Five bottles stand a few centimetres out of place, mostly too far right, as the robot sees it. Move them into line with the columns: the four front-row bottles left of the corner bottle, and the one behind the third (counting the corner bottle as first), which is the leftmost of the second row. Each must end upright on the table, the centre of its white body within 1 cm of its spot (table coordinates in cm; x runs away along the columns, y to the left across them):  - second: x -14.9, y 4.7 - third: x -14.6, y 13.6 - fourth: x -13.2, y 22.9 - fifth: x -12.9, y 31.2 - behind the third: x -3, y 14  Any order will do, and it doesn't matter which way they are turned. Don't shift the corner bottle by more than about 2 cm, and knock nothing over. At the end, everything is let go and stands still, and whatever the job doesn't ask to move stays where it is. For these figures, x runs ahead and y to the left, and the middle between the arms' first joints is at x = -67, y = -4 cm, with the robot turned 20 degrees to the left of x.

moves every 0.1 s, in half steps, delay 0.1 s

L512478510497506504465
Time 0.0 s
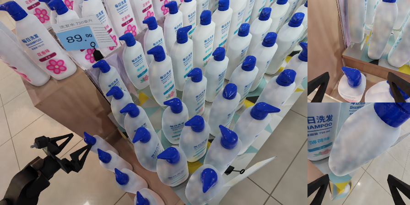C553 R505618253538560570591461485099e444630173 L407618307546536581588497452099e341630213

L521450523497512506465
L538412541500520504480
L541400548501522506500
L542402550502522508500
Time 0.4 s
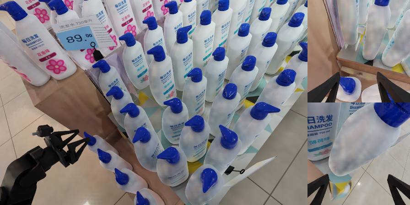C553 R505618253538560570591461485099e444630173 L413608312553545572581497442064e344627226

L548412547500522509500
L549426553497520511500
L552432556494522510500
L549444558496520509500
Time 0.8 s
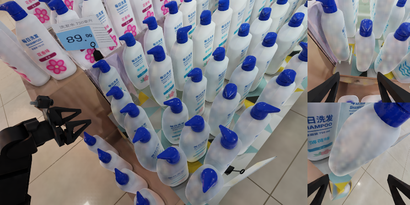C553 R505618253538560570591461485099e444630173 L425593319562552559569498428064e351620248

L540458554498514508500
L533476541495512507500
L520486525496508505500e493462547
L514490526498504505500e486464542
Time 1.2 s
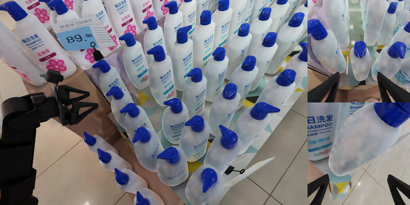C553 R505618253538560570591461485099e444630173 L433586326566556550562498422064e355611262

L511494528502506508500
L519488528499506503500
L517490523498504501500
L514492518498504501500
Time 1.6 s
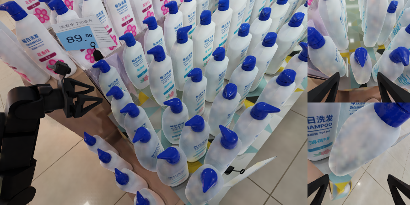C553 R505618253538560570591461485099e444630173 L435586330565559548560499420064e355606268

L512494514500504500500e491474525
L512490514500504500500e486472525
L501492520503502505500
L504490520501502502500
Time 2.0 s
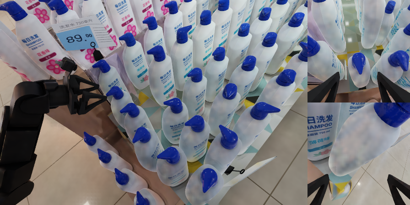C553 R505618253538560570591461485099e444630173 L438586332566561545557499418064e355602271

L507492512
L502492508
L500492504e491488509
L500490504e491488509
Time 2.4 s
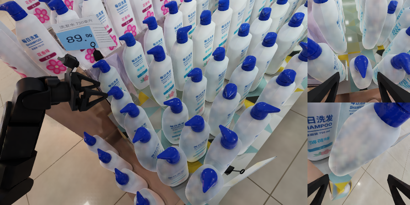C553 R505618253538560570591461485099e444630173 L440586332566561543556498417064e355601273

L495490507
L493486508
L495492507
L496496505
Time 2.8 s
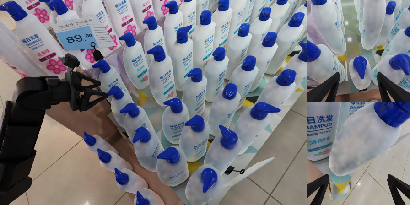C553 R505618253538560570591461485099e444630173 L440585333566561544556499417064e354600273

L496496502
L500498500
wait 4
L518524504
L536548508
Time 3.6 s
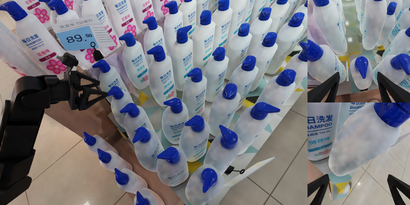C553 R505618253538560570591461485099e444630173 L440585334567559545556499417064e354600273

L531550504
L536552499495504503500
L536550508
L524548507496500505500
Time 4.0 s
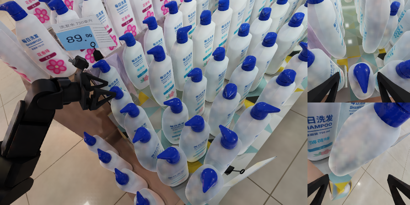C553 R505618253538560570591461485099e444630173 L445592337567559545556500417064e356600273

L521534500496500505500
L521520500
L520516499
L515512494
